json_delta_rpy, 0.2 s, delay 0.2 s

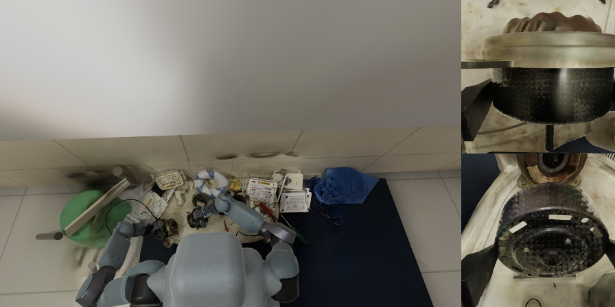R 310 161 100, -14 63 -76, 95 31 8, 93. L 274 318 53, 13 -65 -75, -94 -31 11, 92. Camera 32 -42 1548, 45 -3 -89, -4 -100 1

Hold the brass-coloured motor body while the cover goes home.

{"right": {"position": {"x": -1.1, "y": -0.1, "z": -0.9}, "rotation": {"roll": -0.1, "pitch": -0.1, "yaw": 0.2}, "grip": 0.79}, "left": {"position": {"x": 1.7, "y": -22.1, "z": -0.1}, "rotation": {"roll": 0.4, "pitch": 0.0, "yaw": -1.4}, "grip": 0.74}}
